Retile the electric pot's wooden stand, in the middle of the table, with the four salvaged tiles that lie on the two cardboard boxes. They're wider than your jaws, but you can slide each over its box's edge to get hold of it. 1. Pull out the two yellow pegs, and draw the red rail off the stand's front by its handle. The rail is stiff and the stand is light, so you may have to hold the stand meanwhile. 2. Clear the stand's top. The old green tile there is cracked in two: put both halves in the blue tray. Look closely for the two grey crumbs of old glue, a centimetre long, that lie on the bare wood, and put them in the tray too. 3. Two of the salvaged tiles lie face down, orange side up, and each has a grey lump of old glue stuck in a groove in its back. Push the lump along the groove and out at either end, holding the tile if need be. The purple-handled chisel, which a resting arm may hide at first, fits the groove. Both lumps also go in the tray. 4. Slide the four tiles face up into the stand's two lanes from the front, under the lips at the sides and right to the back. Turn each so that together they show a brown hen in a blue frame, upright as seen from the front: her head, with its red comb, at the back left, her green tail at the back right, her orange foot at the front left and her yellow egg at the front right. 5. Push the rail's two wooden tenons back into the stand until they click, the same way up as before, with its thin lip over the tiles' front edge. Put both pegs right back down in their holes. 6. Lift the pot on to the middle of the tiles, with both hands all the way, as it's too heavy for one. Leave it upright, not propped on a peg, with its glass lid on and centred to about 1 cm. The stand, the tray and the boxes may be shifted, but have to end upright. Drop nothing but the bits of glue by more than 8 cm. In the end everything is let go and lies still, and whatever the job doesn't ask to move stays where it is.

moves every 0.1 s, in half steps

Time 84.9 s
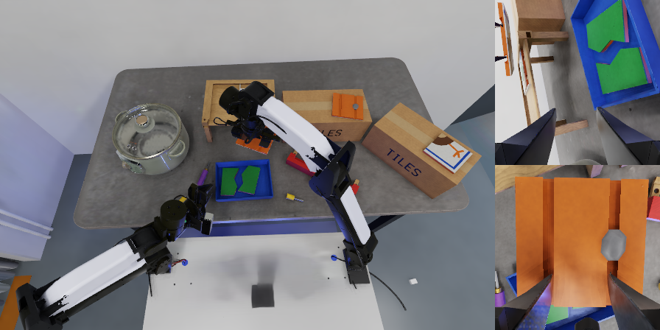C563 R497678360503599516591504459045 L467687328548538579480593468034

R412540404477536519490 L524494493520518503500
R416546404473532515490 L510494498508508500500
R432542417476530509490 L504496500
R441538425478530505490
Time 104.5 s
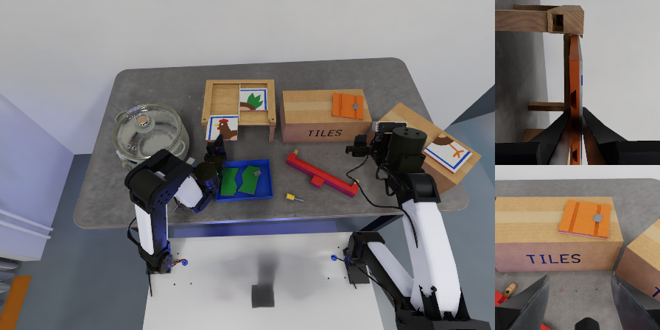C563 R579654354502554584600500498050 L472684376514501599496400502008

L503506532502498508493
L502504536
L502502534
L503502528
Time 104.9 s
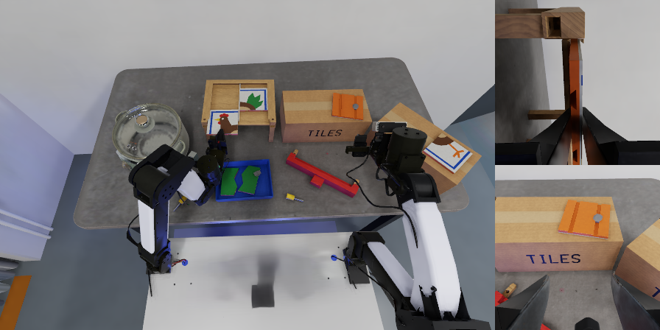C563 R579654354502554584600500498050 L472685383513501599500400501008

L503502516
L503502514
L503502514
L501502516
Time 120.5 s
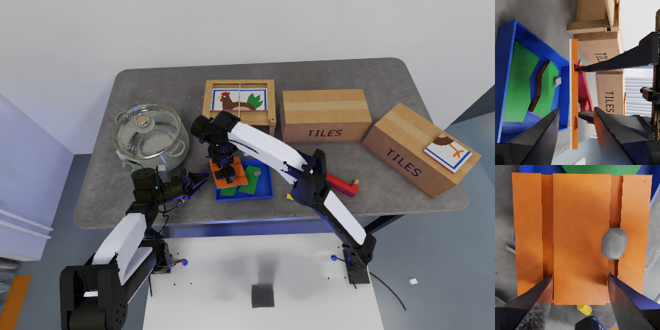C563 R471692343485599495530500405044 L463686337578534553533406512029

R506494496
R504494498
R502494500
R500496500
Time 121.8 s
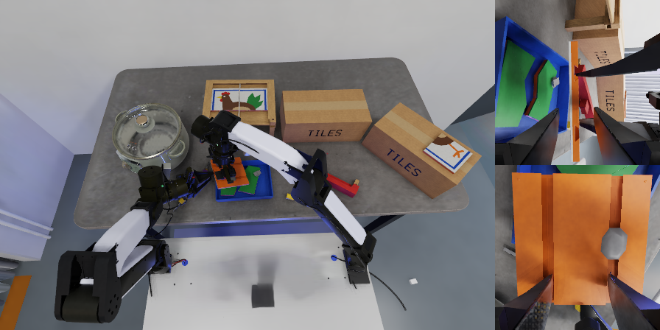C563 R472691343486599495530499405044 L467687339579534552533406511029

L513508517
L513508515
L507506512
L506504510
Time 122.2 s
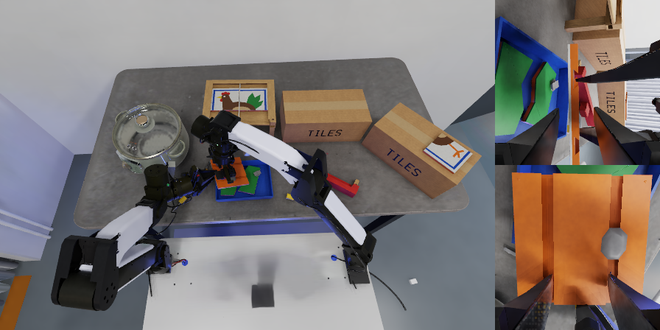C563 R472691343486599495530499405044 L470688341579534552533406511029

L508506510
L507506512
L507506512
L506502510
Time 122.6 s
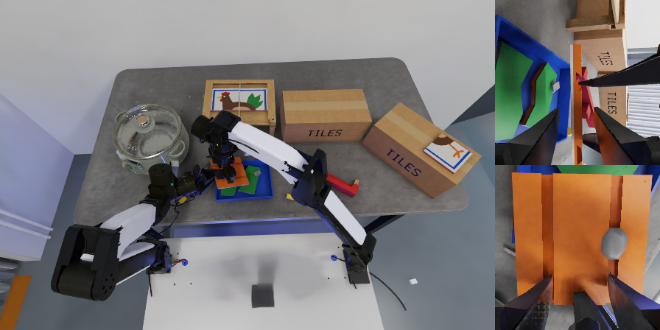C563 R472691343486599495530499405044 L472689342578534552533406512029

L500500508
L498500506
L498500504500498500471
L498500504500498500471
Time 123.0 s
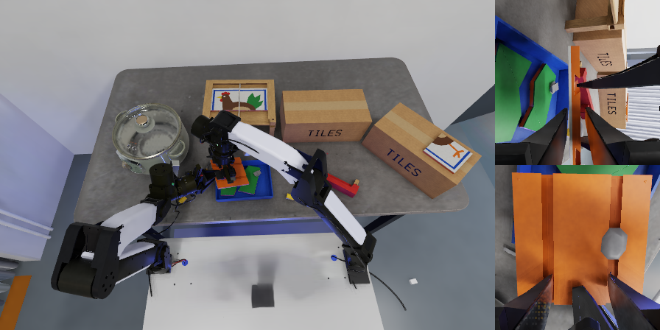C563 R472691343486599495530500405044 L472689342578534552533406511012

L498500504500498500485
L498500504500498500493
L498500502500498500493
L498500502500498500493
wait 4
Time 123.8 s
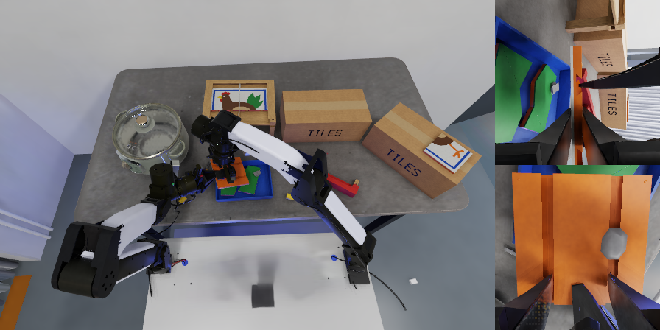C563 R472691343486599495530500405044 L472689343578534552533406511008

R500500500500500500514
R500500500500500500506
hold
hold
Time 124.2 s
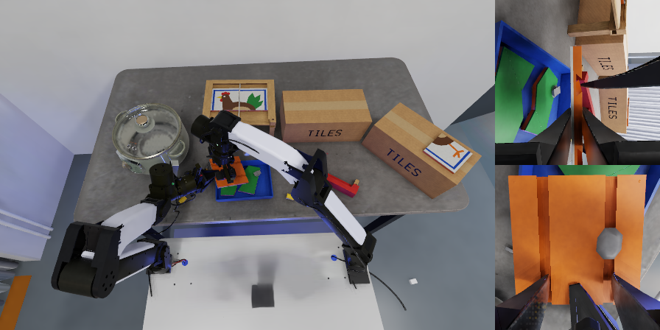C563 R472691343486599496530500405050 L471690343577535553533407513008

L502498496
L502498496
L502498498
hold
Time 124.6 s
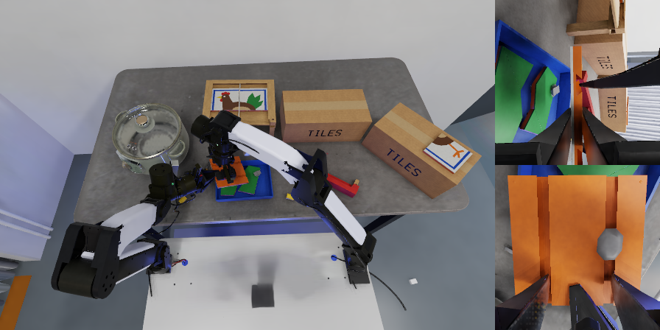C563 R472691343486599495530500405050 L472689343577534553533406512008

hold
hold
hold
R508506506500498500500
R515510513498496500500
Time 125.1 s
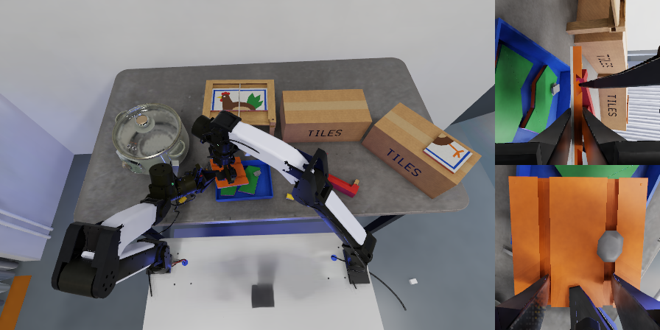C563 R473691343486599494531499405050 L472690343578534552533406512008

R525512517
R531514517
R531514517
R535516518
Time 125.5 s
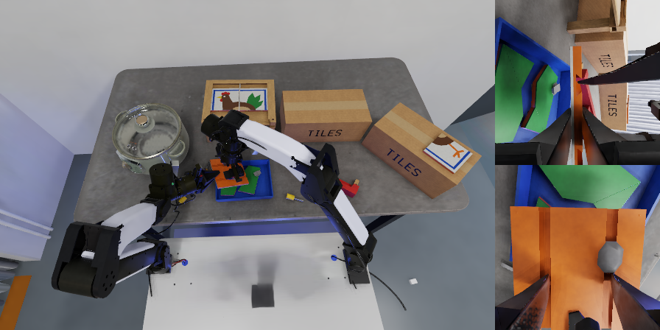C563 R478694345485599493532498405050 L472690343578535552533407512008

R535516518
R535516520
R531514517504500496500
R527512517
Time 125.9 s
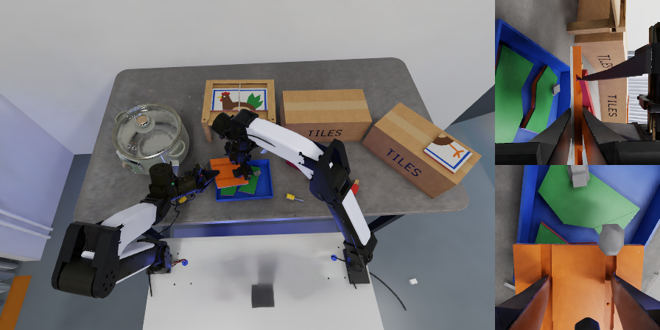C563 R484696347485599493531498405050 L472690343578535553533407512008

R519510513
R519510513
R512506511
R510506508
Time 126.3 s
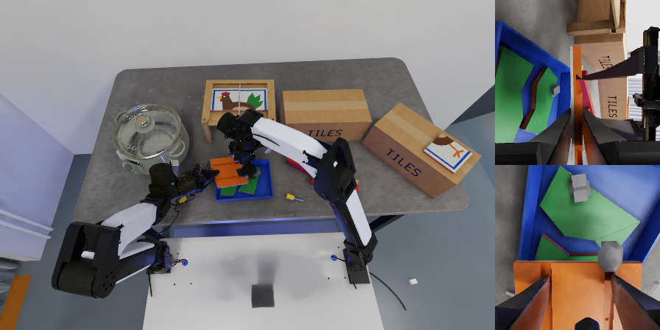C563 R487697349485599493531498405050 L471690343577535553533407512008

R512506507
R514508509
R514506511
R512506511
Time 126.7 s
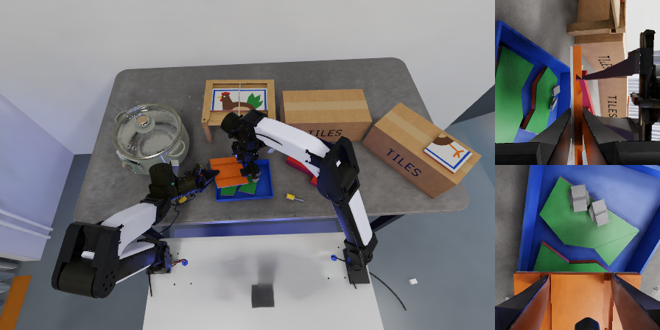C563 R489698349485599493531498405050 L471690343577535553533407512008

R508504508
R502502504
R500502504
R500502504
R500502504
R500502504
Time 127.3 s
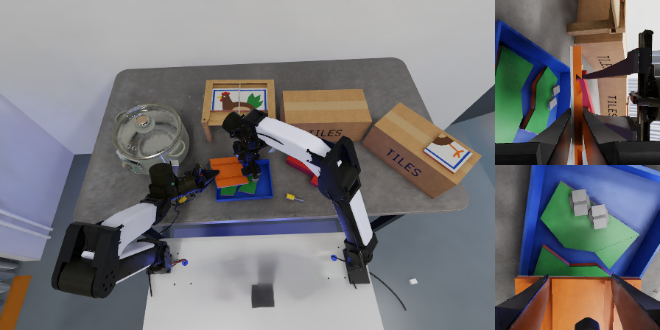C563 R490698350485599493532498405050 L472690343578534553533406512008

R500502504
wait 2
R518480509502496498500
R535460516504492498500
R547420524518478503500
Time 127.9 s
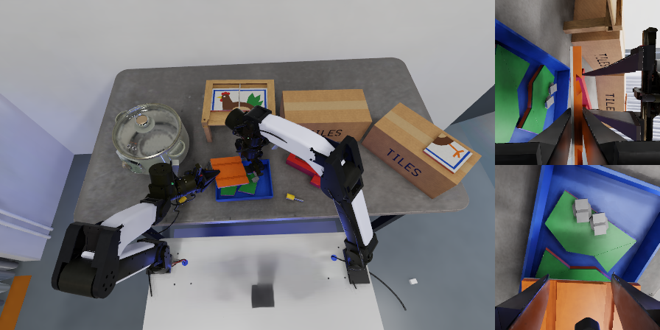C563 R494694352485599495536501407050 L472689343579533552533406511008

R549390532532466507500 L498506500
R549374532544456510500 L502498510523500515493
R549374530548450510500 L505490518549502530493
R567384521548444504500 L515482523568508541493
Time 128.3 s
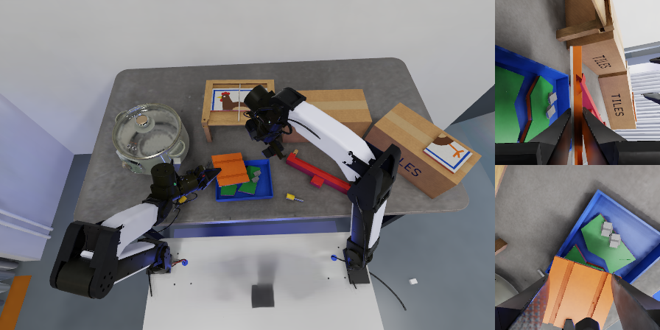C563 R504671357477596517558527423050 L474687345576531556543410493008

R579394516548440498500 L521482519574510545493
R602426503545442490500 L523480519576508550493
R616454493541444486500 L521478519576506550493
R623484490537448482500 L521478521576504552493
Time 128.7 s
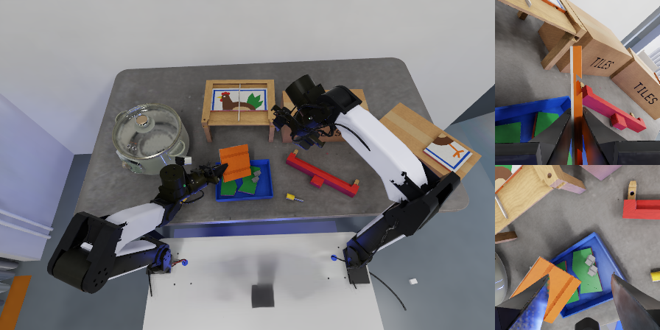C563 R525659357474591532580539455050 L479683347573525564563439452008

R623498490537452482500 L521478521576502552493
R625496490547460478500 L521478521574498553493
R624484494559466479500 L521478521574496555493
R624466500569474469500 L519484521571494559493
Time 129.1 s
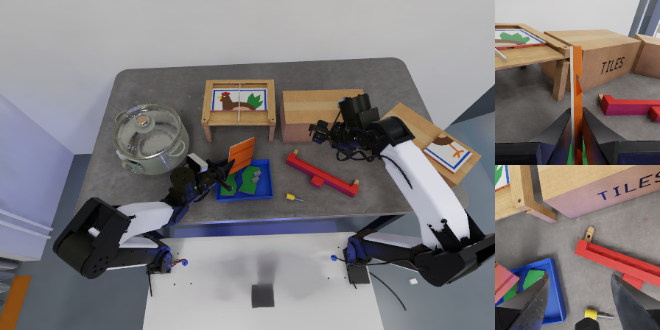C563 R548660354477585548591536481050 L484681350569518571573482434008

R622454504574480461500 L519488521569490563493
R608456505566488455500 L519492521563486565493
R598464507558492453500 L517496521561484567493
R576478506542498460500 L515502521555482571493
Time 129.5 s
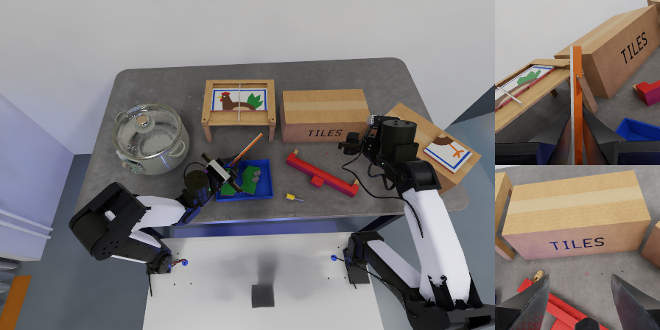C563 R574656353495562578599511497050 L490680353558512580569545443008

R556484505529500469500 L513502519553480573493
R526486505517498483500 L513504519549478574493
R506486504510498492500 L513508519545478576493
R496484504508496498500 L515508521540476578493
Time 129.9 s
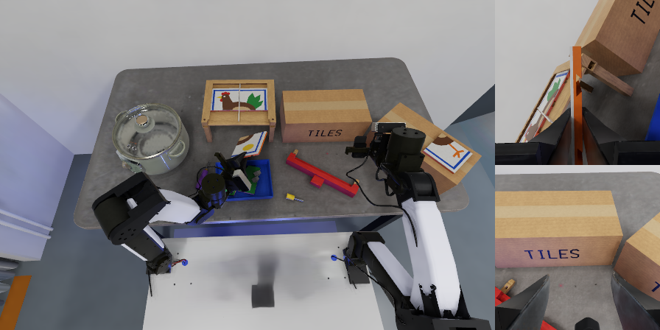C563 R580656354502556582600500497050 L493680356546510588547582466008

R496486502506498500500 L515510521538476578493
R496486504506498502500 L513510521535476572493
R496486504506498502500 L513512521529478565493
R496488502506498502500 L511510517522482551493
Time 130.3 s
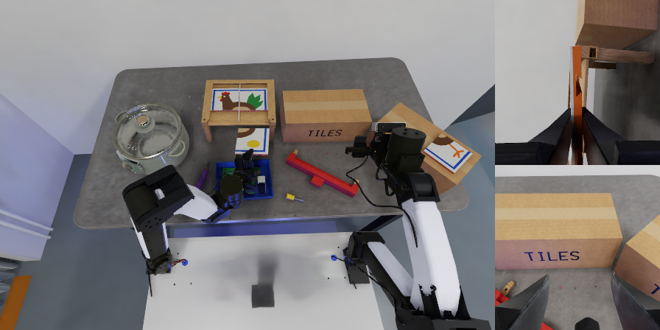C563 R579655354502555583600500497050 L498682360531506595504600493008

R496492500 L509510512514486539493
R498494500 L502508508507490520493
R498498500 L496508504502494508493
R500500500 L494508500
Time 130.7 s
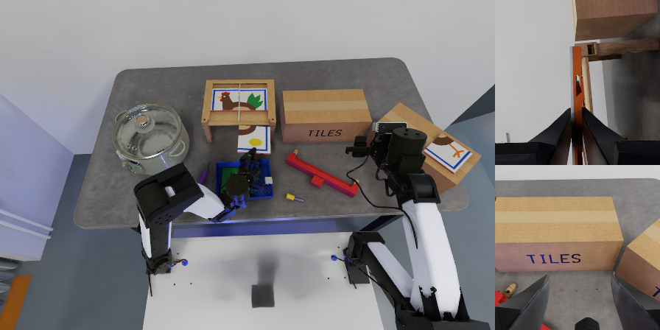C563 R579654354502554584600501498050 L500682362526504596492600498008

L494506500
L496508500
L496508500
L496506500
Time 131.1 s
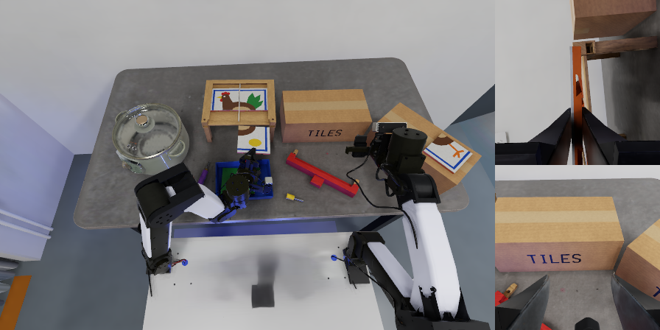C563 R579654354501554584600501498050 L499682362525504597492600498008

L498504500
hold
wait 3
L499502516500500502493
L498502534
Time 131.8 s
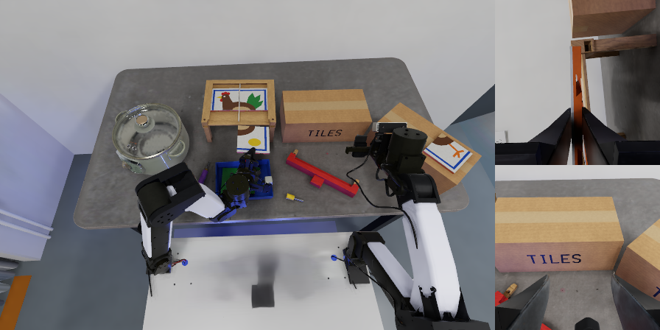C563 R579654354501554584600501498050 L499683364524505597491600498008

L500502538500500506493
L503504532500502508493
L507508522500504508493
L507510518500502506493
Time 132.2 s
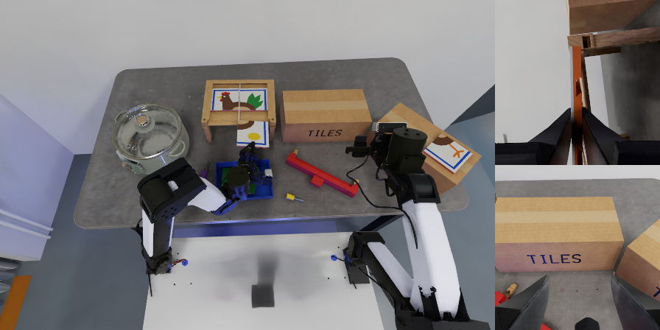C563 R579654354501554584600501498050 L499684369524505597488599498008

L509506516
L507504518
L507504520500502500493
L507504520
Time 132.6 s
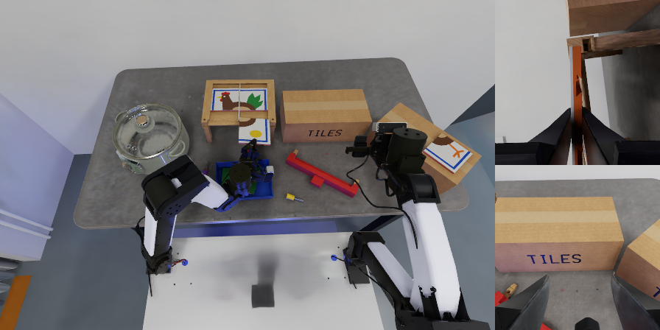C563 R579654354501554584600501498050 L500684372524505597488599498008

L505506520500502494493
L505508520501502488493
L505508522501502484493
L503508522501502484493
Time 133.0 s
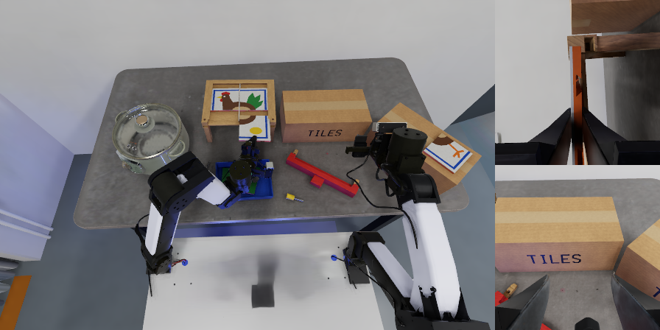C563 R579654354501554584600501498050 L500685376524502597496600499008

L501506528501504488493
L498504534502504492493
L498502536
L501500532
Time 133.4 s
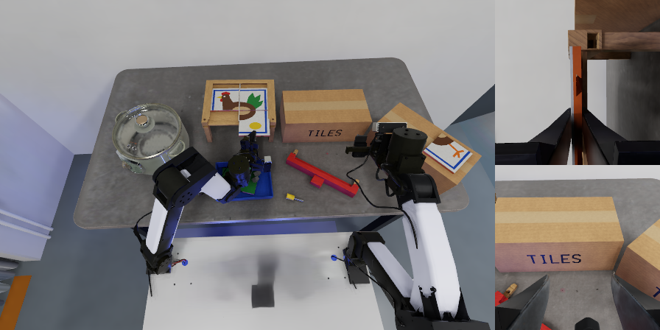C563 R579654354501554584600501498050 L500686382525500597501600500008

L501502528
L501502518
L499502516
L501502516
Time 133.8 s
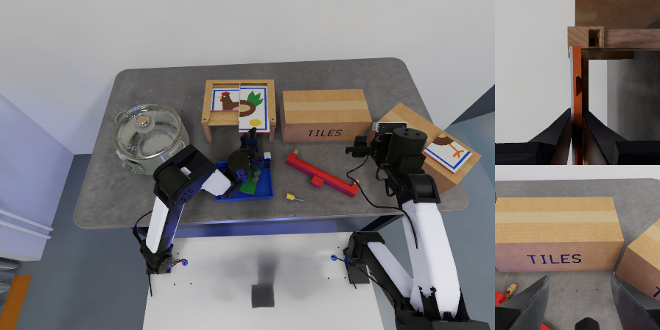C563 R579654354501554584600501498050 L500686385525500597501600500008

L501502518
L499502518
L499502520
L499502516
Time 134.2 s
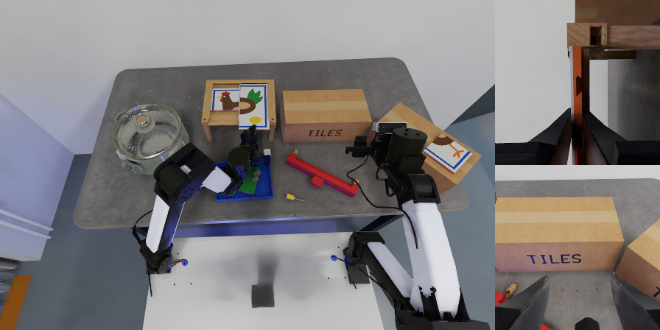C563 R579654354501554584600501498050 L500686388525500597501600500008

L500502510
L500502504
L500502504
L500502504
hold
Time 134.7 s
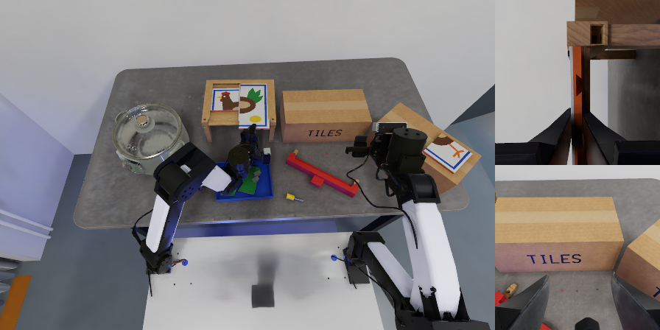C563 R579654354501554584600501498050 L500686389525500597501600500008

hold
hold
R526510503488510499500 L500502500500500500519
R552522504476522499500 L500502500500500500519
R586530510466534500504 L500500490500498500514
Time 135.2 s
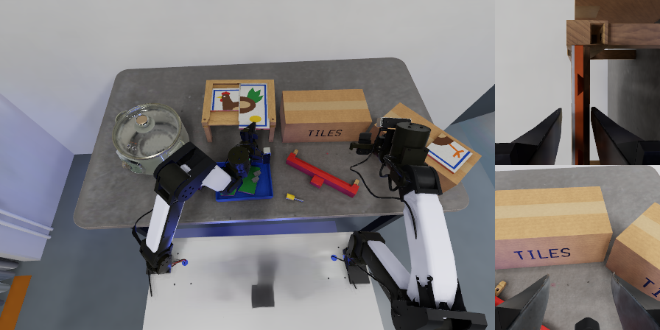C563 R586656355509562578599500489051 L500686389525500597501600500025

R605532515460542502500 L499498480
R619532518460546504506 L499500472
R621534516462546506500 L499494472
R623534516465542510506 L499498470500500498500
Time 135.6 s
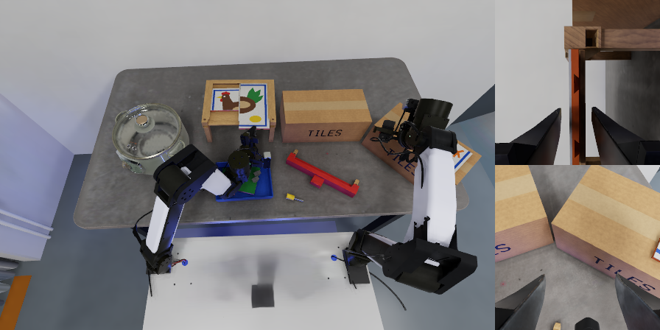C563 R606661359525577558593497464057 L500686386525500597501600499026

R623534516467540513500 L499504468498500498500
R621532516473536515505 L490508461486502495500
R619532516477534515500 L478510457478502491500
R619532516483532515500 L446498459465500480500
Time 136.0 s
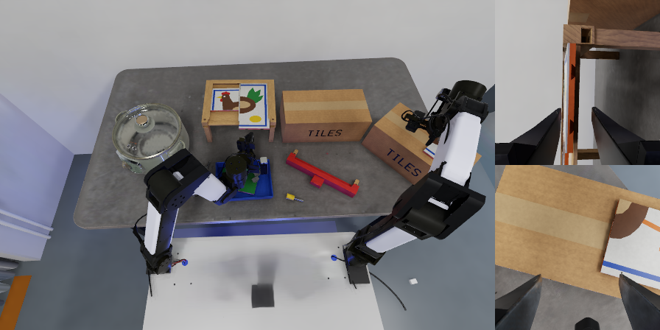C563 R634667364530589535580496441064 L496687378526508596506599490026

R619536518487530515500 L422492456455498472500
R617538515491526514500 L396476459452490460500
R615540515493522512500 L386476457448486454500
R600542513496518510500 L380474456450478446500
